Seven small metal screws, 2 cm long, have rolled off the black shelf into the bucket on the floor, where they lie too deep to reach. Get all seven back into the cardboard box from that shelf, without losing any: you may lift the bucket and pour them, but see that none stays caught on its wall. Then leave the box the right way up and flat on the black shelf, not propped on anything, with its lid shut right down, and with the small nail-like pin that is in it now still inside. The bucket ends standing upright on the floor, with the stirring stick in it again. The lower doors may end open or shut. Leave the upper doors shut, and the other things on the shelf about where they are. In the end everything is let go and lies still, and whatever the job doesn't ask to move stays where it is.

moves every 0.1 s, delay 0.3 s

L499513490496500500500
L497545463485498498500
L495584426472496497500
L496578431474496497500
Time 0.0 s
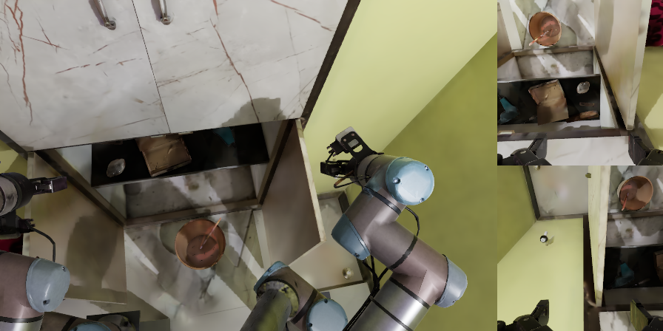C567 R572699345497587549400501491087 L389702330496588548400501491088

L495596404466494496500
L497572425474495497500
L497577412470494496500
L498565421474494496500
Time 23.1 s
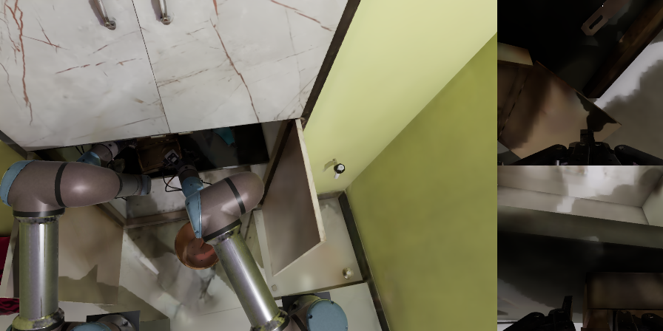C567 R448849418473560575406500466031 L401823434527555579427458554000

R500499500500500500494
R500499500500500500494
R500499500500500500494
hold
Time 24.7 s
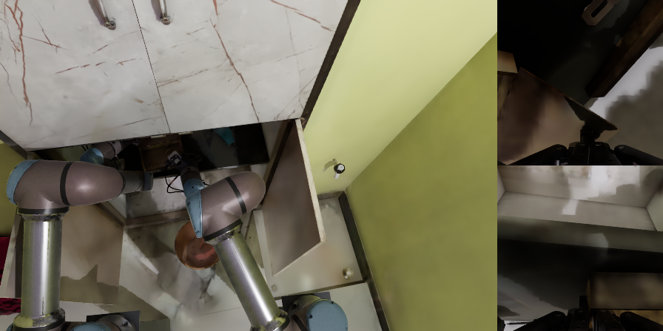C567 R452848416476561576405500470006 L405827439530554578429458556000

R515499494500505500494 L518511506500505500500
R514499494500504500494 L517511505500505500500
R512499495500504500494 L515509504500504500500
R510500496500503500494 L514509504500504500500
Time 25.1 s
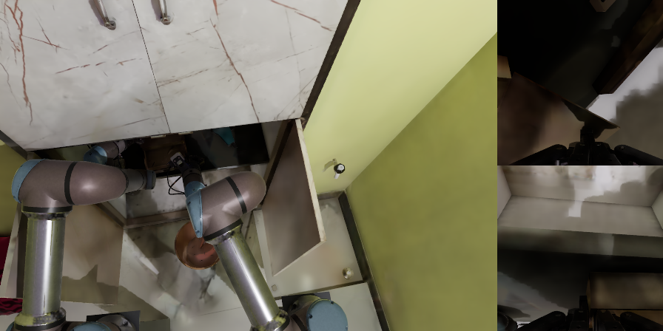C567 R456848415479561577403500474006 L409830441533554577431458559000

R509500496500503500494 L512509503499504500500
R509500497 L512509503499503500500
R508500497501503501494 L511508502499503500500
R506500498 L508507502
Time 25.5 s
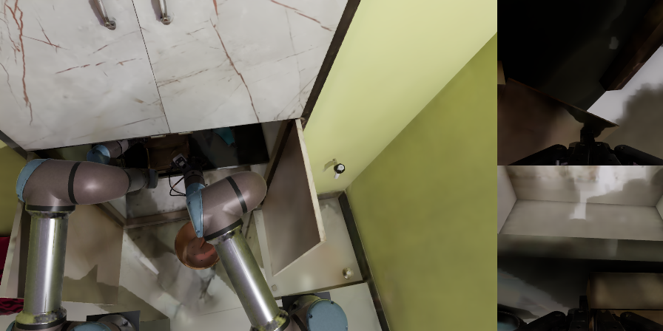C567 R459848414482561577403500477006 L412831442536554576433458562000

R505500498 L507507501
R504501498 L506507501
R504502498 L506508501500502500500
R504503498 L505507501
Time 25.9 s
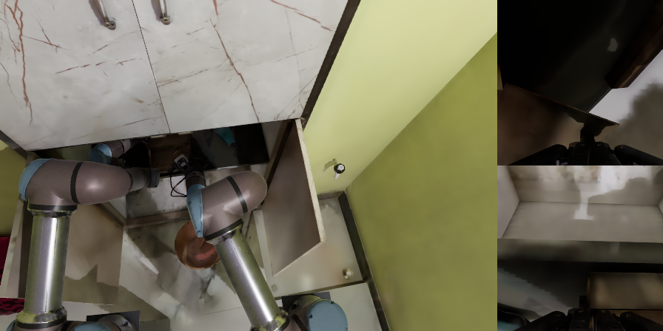C567 R460848413483560578402500479006 L415833443538555575435458563000

R503503499 L504505500
R502503499 L503502499
R501503499 L502500498
R501503499 L501499497
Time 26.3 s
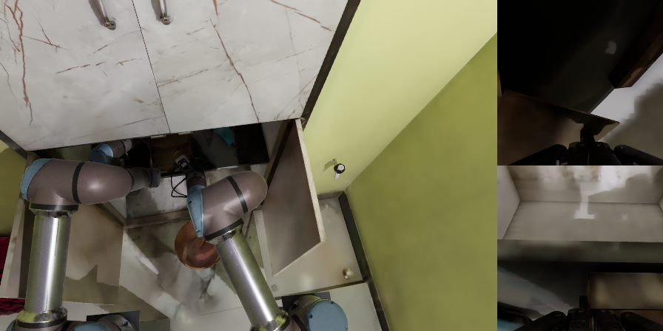C567 R461848413484560578402500480006 L416834444538555575436458564000

R501503499 L501498497
R501503499 L501496497
R500503499 L501495498
L501495498
L501495498
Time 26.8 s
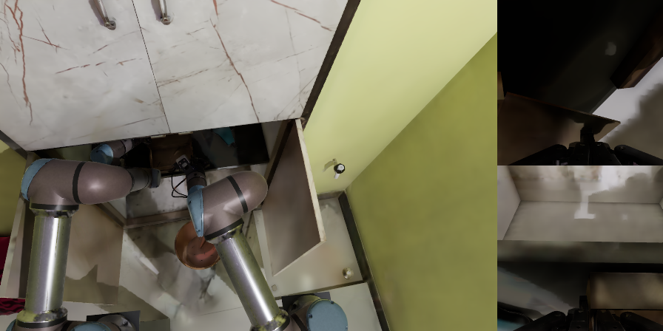C567 R462848413484560578402499480006 L416834443539555574436458564000

L501495498
L501495498
L501495498
L501495498
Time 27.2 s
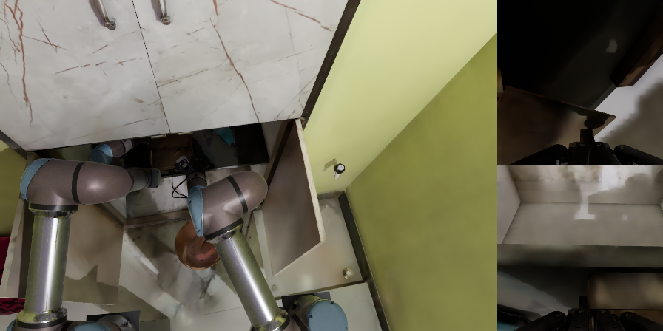C567 R462849412484560578402500480006 L416833443539555574436458564000

L501495498
L501496499
L501496499
L501497500
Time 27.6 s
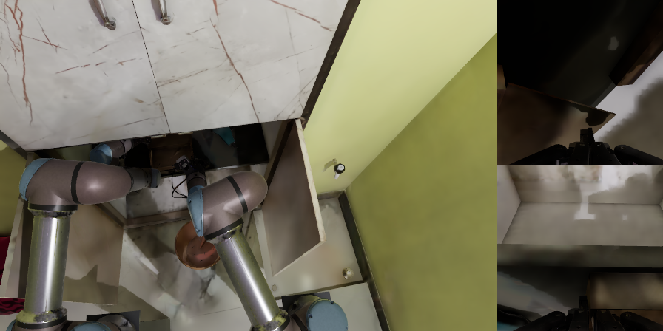C567 R462849412484560578402500480006 L416833442539555574436458564000

L501498500
hold
hold
hold
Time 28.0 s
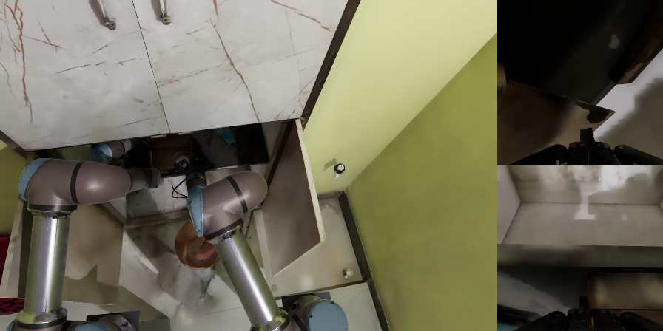C567 R462849412484560578402500480006 L416832442539555574436458564000

R500499500500501500540
R500498500500501500540
R501498500500501500540
R501497499500500500540
R502489494499500499528
R503482488499500499513
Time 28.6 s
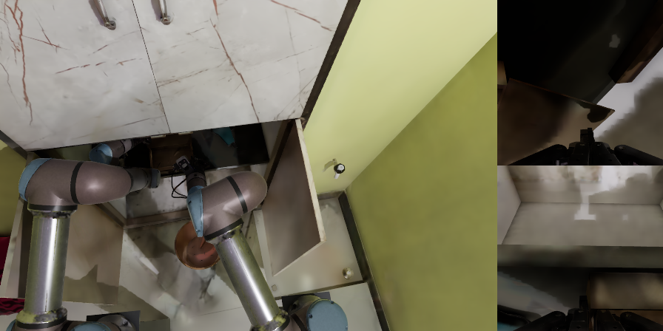C567 R462849412484560578402500480013 L417832442539555574436458565000

R509468476497499498500
R515457466494498497500
R523446455491496496500
R529440446488495495500
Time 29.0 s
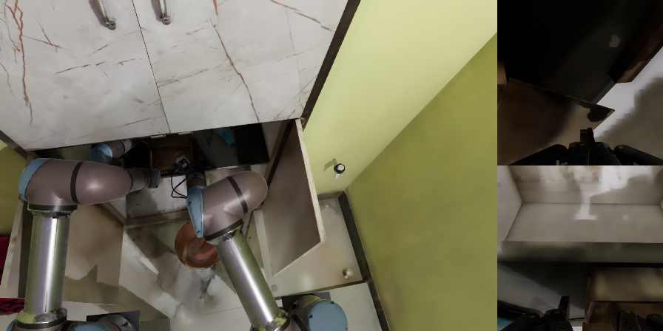C567 R462847411484560578402500481046 L417832442539555574436458565000

R535436441485494494500
R528451453488496495500
R530451451487495494500
R533450449486495494500
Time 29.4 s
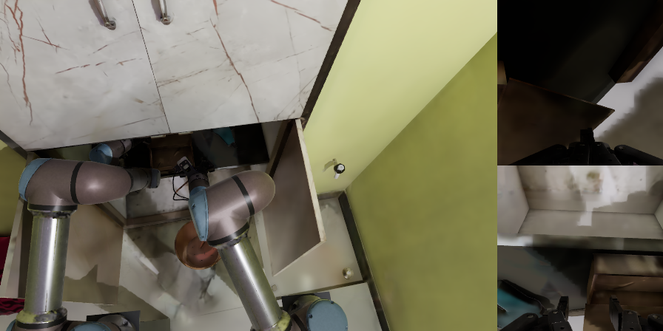C567 R466834402484566574402502478048 L417832442539555574436458565000

R537445444484494493500
R540441439483494493500
R532454451486495494500
R533453450486495494500
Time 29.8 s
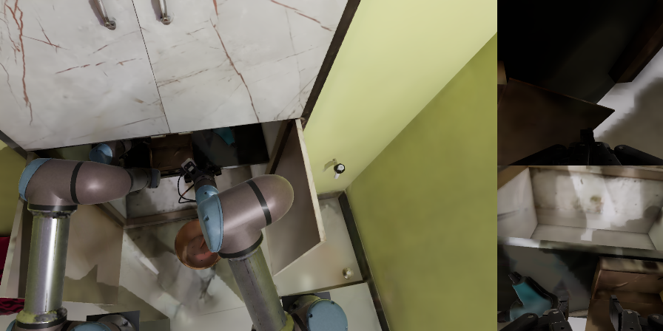C567 R474821390485575565404504474048 L417832442539555574436458565000

R535452448486495494500
R538447443484494494500
R542442438483493494500
R533456451486495495500
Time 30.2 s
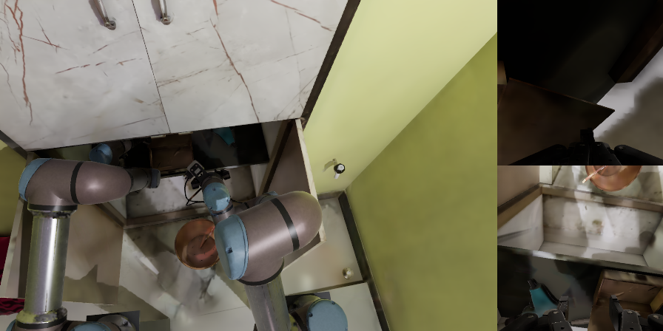C567 R482809377487583554405505469048 L417832442539555574436458565000

R534455449486495495500
R536454448486494495500
R541449443484493495500
R545444438483492496500
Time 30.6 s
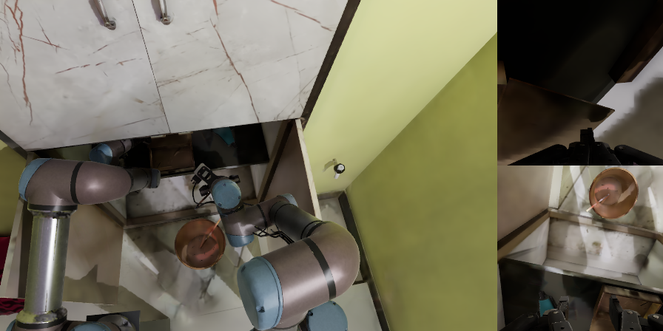C567 R491796364489590543407506463048 L417832442539555574436458565000

R535457451487494497500
R536456449487494497500
R536457450487494497500
R538454448486493497500
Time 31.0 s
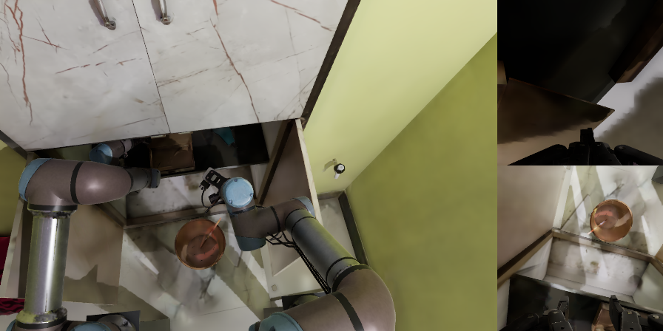C567 R500783351491595531409505458048 L417832442539555574436458564000

R534458454488494498500
R529463461490495498500
R520475473493496499500
R513484483496498500500
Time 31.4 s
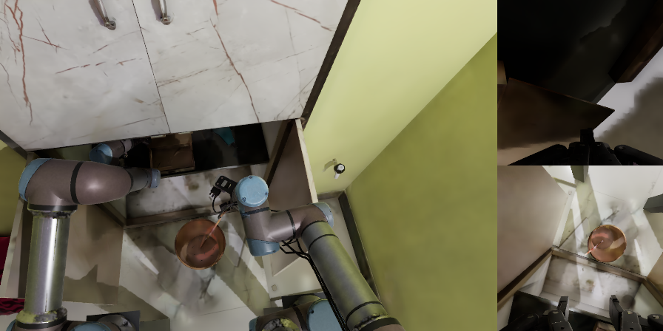C567 R509773339492598519412502453048 L417832442539555574436458564000

R507492491
R503496496
R501498499
hold
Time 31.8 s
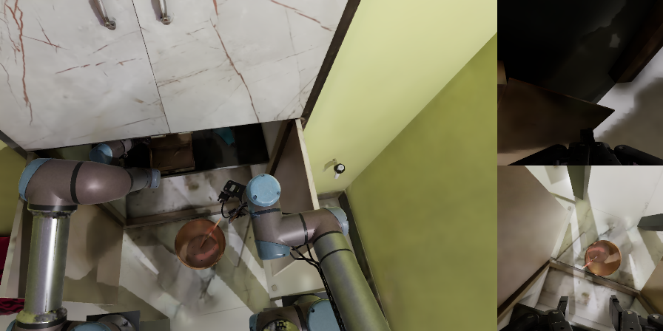C567 R515766331493599513414500450048 L417832442539555574436458564000

hold
hold
hold
L501494493500500500540
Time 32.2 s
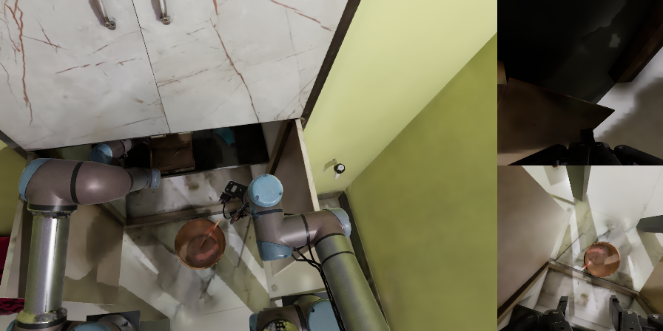C567 R515765331492599512414500449048 L417832442539555574436458565000

L503488486500500500540
L505475473500500500540
L507463463501500500540
L508458456501500500540
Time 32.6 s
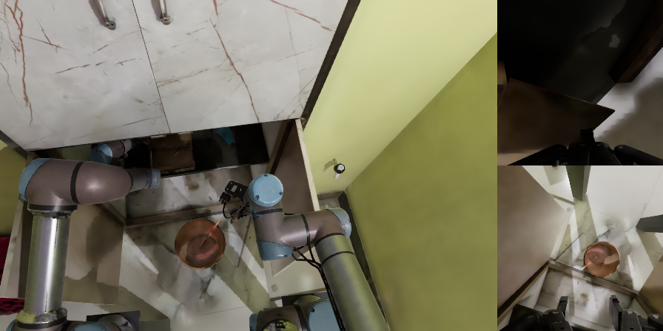C567 R515765331492599512414499449048 L417832442539555574436458565000

L509455453501500500524
L508460458500500500510
L507466465500500500508
L505476476
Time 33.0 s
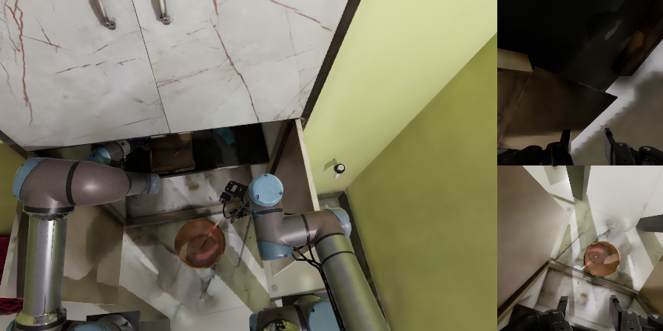C567 R515765331492599512414499449048 L418825434539555574436458565039

L503484485
L502490492
L501494496
L501496499
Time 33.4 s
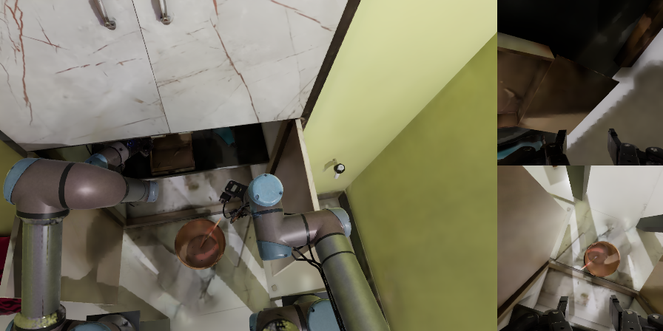C567 R515765331492599512414500449048 L420817425539555574436458565048

hold
hold
L500501502
L499501502
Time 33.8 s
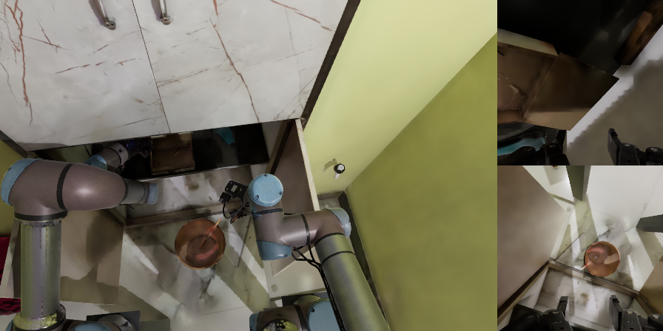C567 R515765331492599512414500449048 L420815423539555574436458565048

L499501502
L499502501
L499503500
L499503499
L500502499
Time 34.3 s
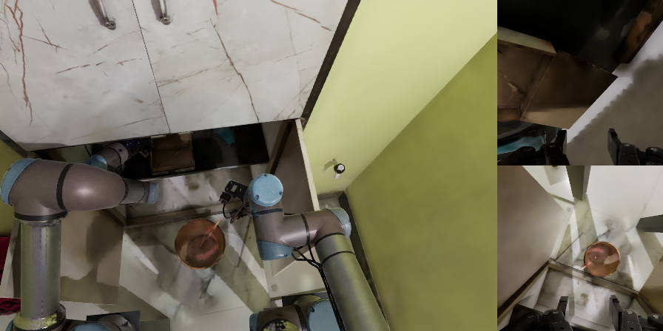C567 R515765331492599512414499449048 L420814424539554574436458564048

L500501499
hold
hold
hold
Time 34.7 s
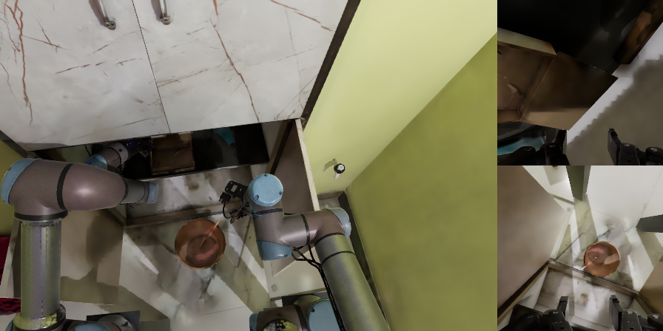C567 R515765331492599512414499449048 L420815424539555574436458565048

L516509489499503500500
L556531459495510502500
L603557415490521505500
L595552420491520505500
L573540436493516504500
L587548407491521506500
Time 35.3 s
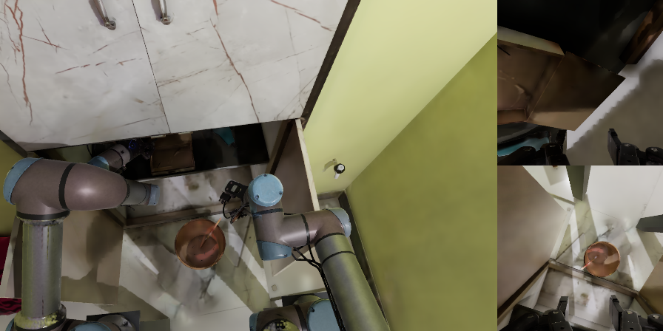C567 R515765331492599512414500449048 L425818420541556572438459567048

L566536426493516505500
L584547388490524508500
L563536411492519507500
L564537393491522508500
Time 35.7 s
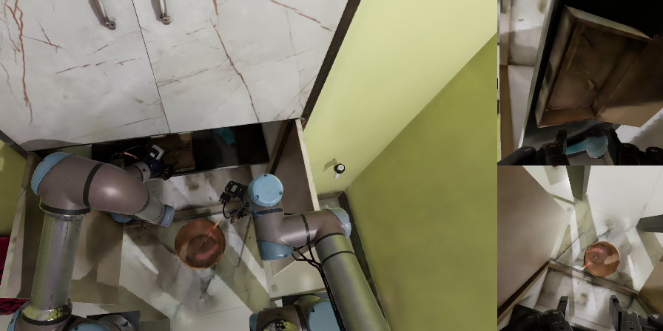C567 R515765331492599512414500449048 L447830401549563560452462579048

L550530405493520507500
L536522428495515505500
L522513452497510503500
L512507474498505502500
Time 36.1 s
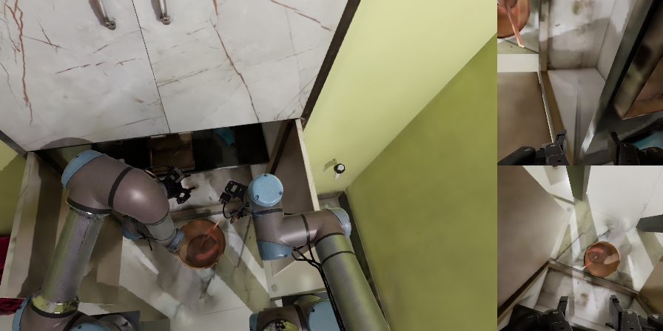C567 R515765331492599512414500449048 L464840377555570546469466589048

L506503487
L503501495
L502500498
hold
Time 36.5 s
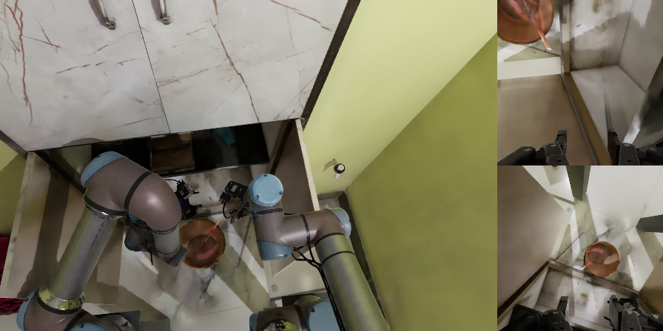C567 R515765331492599512414500449048 L471844363556574537479469593048

hold
hold
hold
hold
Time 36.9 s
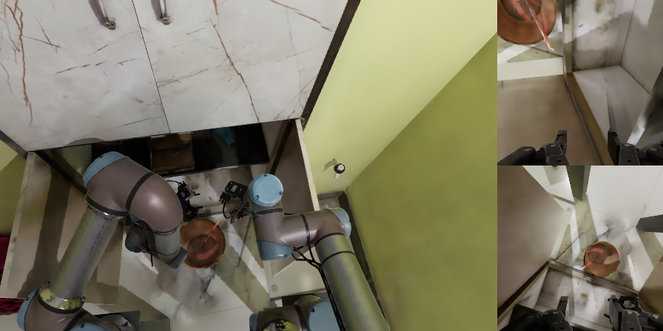C567 R515765331492599512414500449048 L472845362556574537480469593048

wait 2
L501505503
L506519507496498500500
L512541512491496502500
L520569516485493503500
L528594520480490505500
L533616521475487507500
L527596516480489506500
L528607514478487507500
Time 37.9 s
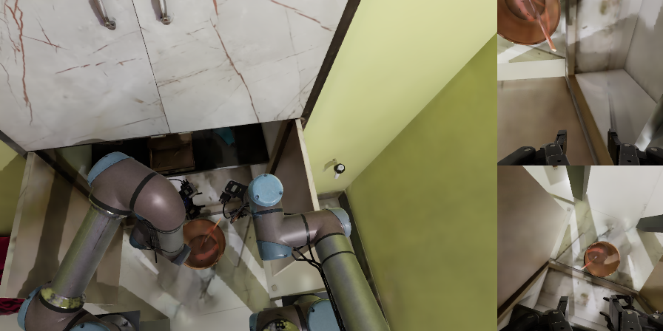C567 R515765331492599512414500449048 L474852365554577534477474594048

L528617510477485509500
L529631506474483511500
L522606502479486510500
L521609497479485511500
